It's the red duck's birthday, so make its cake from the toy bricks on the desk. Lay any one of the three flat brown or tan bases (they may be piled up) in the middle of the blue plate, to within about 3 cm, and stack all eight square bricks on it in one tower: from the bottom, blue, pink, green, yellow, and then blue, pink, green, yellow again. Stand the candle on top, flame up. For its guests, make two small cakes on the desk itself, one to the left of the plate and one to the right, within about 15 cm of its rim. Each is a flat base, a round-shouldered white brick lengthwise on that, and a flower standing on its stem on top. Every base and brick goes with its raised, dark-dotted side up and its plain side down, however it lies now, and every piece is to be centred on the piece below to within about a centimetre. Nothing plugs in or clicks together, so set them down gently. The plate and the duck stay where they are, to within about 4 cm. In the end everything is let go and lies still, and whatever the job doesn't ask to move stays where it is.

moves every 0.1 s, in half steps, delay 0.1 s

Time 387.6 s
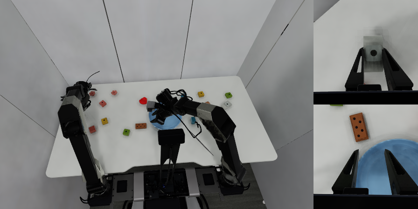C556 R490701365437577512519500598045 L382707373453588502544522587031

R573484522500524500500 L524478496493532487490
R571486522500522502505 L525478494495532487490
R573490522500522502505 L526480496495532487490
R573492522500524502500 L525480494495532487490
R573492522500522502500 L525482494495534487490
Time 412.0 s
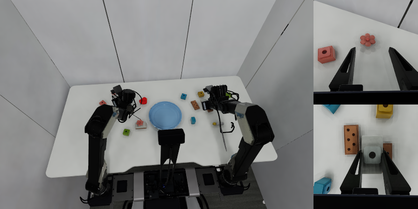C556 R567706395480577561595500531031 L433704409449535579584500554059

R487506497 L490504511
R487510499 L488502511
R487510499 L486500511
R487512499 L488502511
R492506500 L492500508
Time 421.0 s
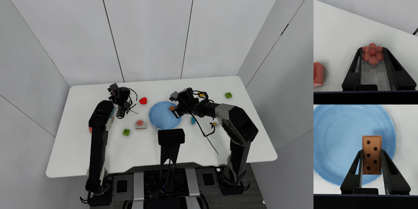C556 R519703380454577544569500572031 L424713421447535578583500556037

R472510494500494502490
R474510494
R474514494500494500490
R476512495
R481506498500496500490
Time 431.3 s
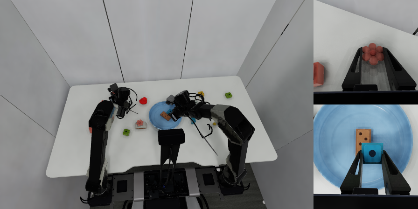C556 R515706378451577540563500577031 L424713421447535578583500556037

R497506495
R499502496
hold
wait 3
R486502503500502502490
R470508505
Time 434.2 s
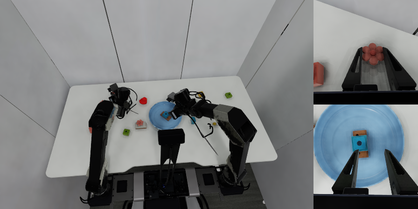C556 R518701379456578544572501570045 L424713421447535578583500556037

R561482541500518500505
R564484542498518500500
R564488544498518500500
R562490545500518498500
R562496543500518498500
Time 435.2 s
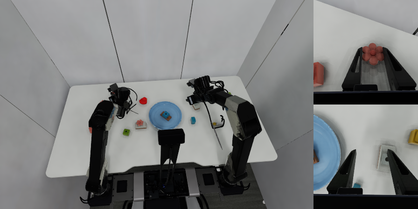C556 R546698399472580553589501546054 L424713421447535578583500556037

R560510543498516499500
R560514543498516500500
R555514540498514500500
R550514535498514499500
R530508522500508498500
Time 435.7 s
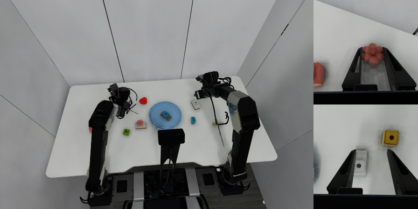C556 R560701409480581554594501534054 L424713421447535578583500556037

R523508517500506500500
R525508517500506500500
R527510516500506500500
R522510513500506500500
R515506513
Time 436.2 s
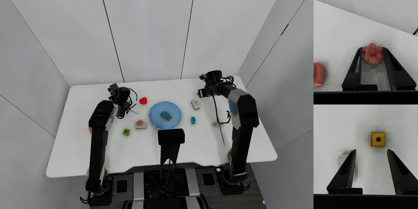C556 R565703412483582554596501529054 L424713421447535578583500556037

R513508511
R511510510
R510512508
R510512508
R509508504
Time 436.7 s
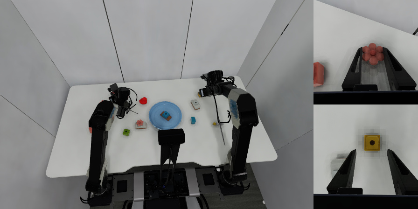C556 R568705415484582555596500528054 L424713421447535578583500556037

R505504503
hold
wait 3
R499510506
R494520510
R493532512
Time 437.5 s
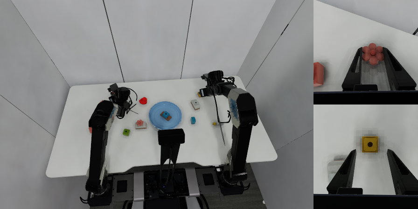C556 R568707416484581556596501527054 L424713421447535578583500556037

R493538514
R495536514
R495532512
R496524507
R495518505
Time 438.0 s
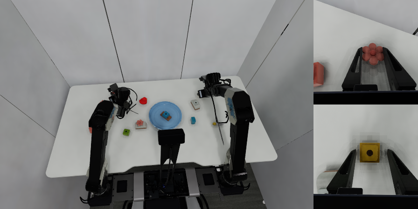C556 R568714420484582555596501528054 L424713421447535578583500556037

R497510503498500499464
R496504501498500499464
R498500499500500500478
R498500499500500500488
R498500499500502500488
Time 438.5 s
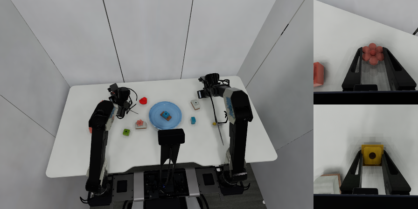C556 R567716420484582555596500528031 L424713421447535578583500556037

R498498499500502500488
R498490499 L500484502
R500482500 L500466502
R501472498500498500490 L516446498502514500490
R501462498 L530428497504526499490
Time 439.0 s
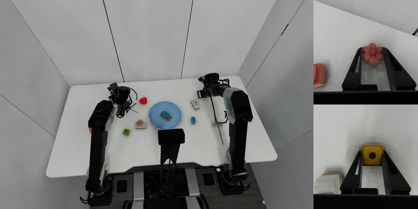C556 R567715420484583554596501527031 L425711421449536578584501555037

R504460489502494501490 L545432489504528499490
R506462480502492501490 L559444488502530500490
R508472484 L553464489500524502490
R511474477502496500490 L561474488500524500490
R511474469500492500490 L571478485500528500490
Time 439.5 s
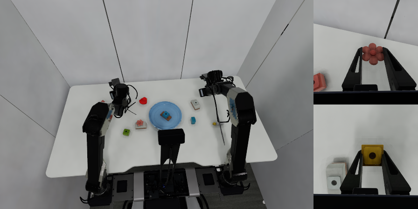C556 R567708417481582554595500532031 L435699420467534588594500535037

R511472469500494500490 L569480486500526500490
R513470470502494500490 L569482486502526500490
R514472464500492500490 L574484484502528500490
R514472464500494500490 L574488484500526500490
R514472464500494500490 L576488484500526500490
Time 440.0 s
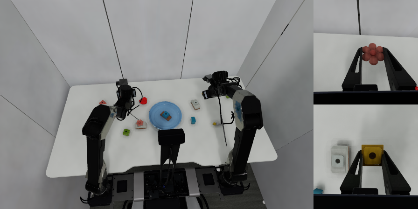C556 R570702409478582552592500539031 L451695417488534593599499513037

R513474460500494500490 L578490483500526500490
R515474461500494502490 L580492483500526502490
R514474462500494502490 L582496482500528502490
R515474461502494500490 L583498484500528500490
R513476460502494500490 L583498484500526500490
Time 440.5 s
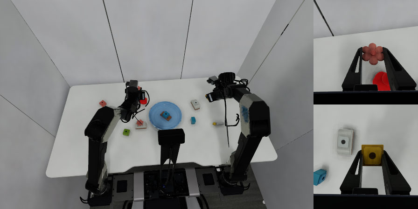C556 R572696400474582551589501545031 L469694413509535593600500491037

R512476464500494500490 L583496484502524500490
R512480466500494500490 L584504482500526500490
R511480469500496500490 L584506482498526500490
R511482471500496500490 L583504484498524500490
R510482473 L585504484500524502490
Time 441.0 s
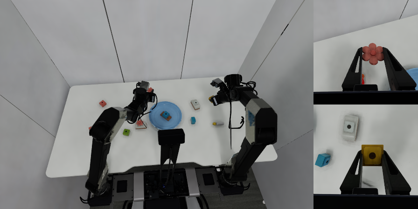C556 R574691392471582549586500550031 L488693410528534590595499470037

R510486475500496500490 L584506482500524502490
R507486478 L582512482498524500490
R508488482500498502490 L582512482498522500490
R508490482 L582512482500522502490
R508492484500498500490 L584512482500522502490
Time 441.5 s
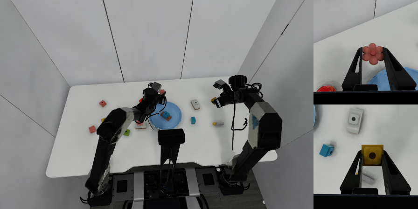C556 R576688386469582548585501553031 L506694407545534583588500453037

R505492486 L584514482498522500490
R504492489 L584514480498522500490
R502494493 L582516481500518502490
R501496496 L578516481500512502490
L570516483498510500490
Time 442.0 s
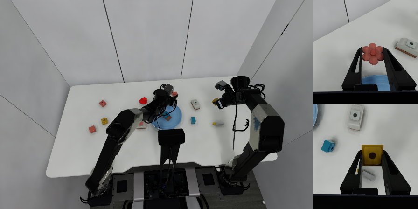C556 R577687384469582548584501554031 L525695403557533575580500439037

L546512487498508500490
L537512491
L535510492
L538510489
L532510488
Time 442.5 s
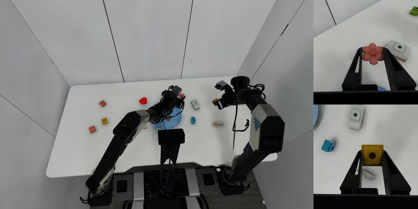C556 R577687384469582548584501554031 L535697402560534573577500436037

L525508492
L519506493
L517510492
L517512492
L517516492
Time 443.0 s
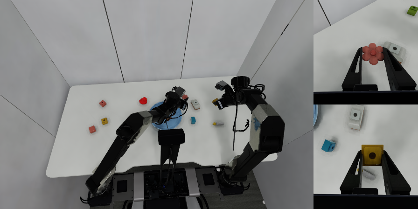C556 R577687384469582548584501554031 L539699401560534573577500436037

L515514492
L511508493
L509502496
L507498496
L507498494
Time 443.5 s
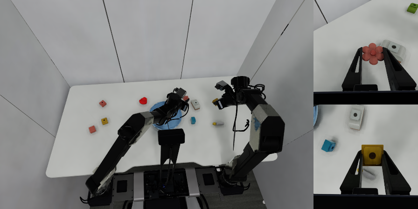C556 R577687384469582548584501554031 L540701400560534572577500436037

L505500495
L505500495
L505500497
L503500497
hold
hold
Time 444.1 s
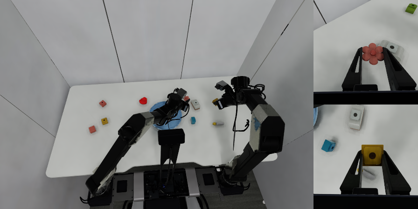C556 R577687384469582548584501554031 L541701400560534572577500436037

hold
L515502501
L529502499
L544508496
L550512494
L552516494
L550520496
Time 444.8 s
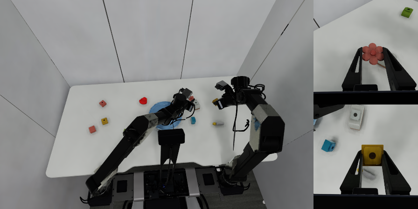C556 R577687384469582548584501554031 L549700400560533573577500436037

L540524497
L528528497
L512528499
L504526501
L500514502
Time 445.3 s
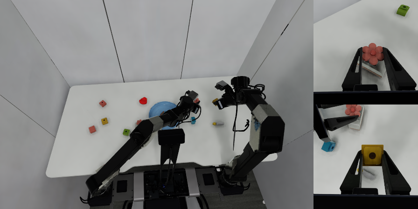C556 R577687384469582548584501554031 L556705399560534572577500436037

L498506500
L498502500500500500516
L498500500500500500516
L500498500500500500511
L498500500
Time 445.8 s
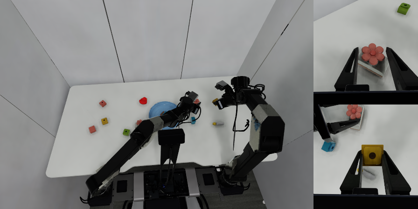C556 R577687384469582548584501554031 L556706399560534572577500436050

hold
hold
hold
L492488492
L483478481
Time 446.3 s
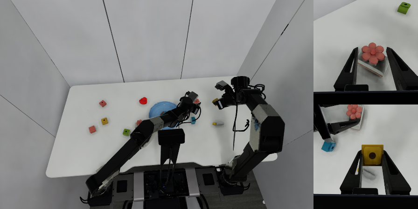C556 R577687384469582548584501554031 L556707399560534572577500436051

L468456477498500500500
L457440475496500501500
L441442485497500503500
L428454492497500503500
L420468503495498503500
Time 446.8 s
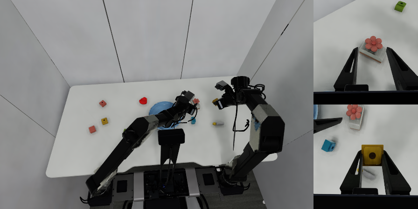C556 R577687384469582548584501554031 L548699393560539570576499435051

L419476505497498503500
L420480503497500505500
L417482503497498505500
L446482505
L447486502499498502500
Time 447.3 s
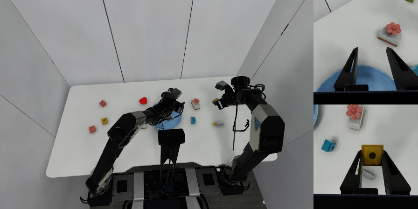C556 R577687384469582548584501554031 L529697393558544568577499436051

L436490501
L418494503497500505500
L442488508
L446486505498498500500
L436496499497500503500
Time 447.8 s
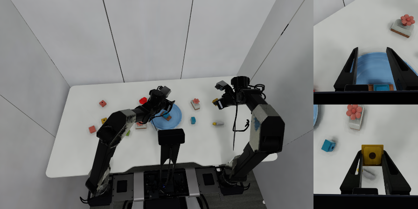C556 R577687384469582548584501554031 L516695393557547567576500435051

L418500503495498505500
L444492505
L446492505499498502500
L434498501497500505500
L417500503495498505500
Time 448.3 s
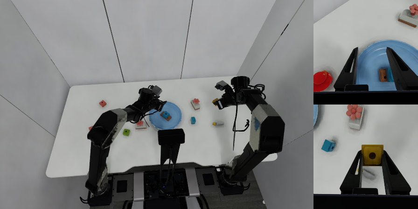C556 R577687384469582548584501554031 L503695393557551565576500434051

L444496505
L445494503
L436500501497502503500
L417500505495498505500
L442496506
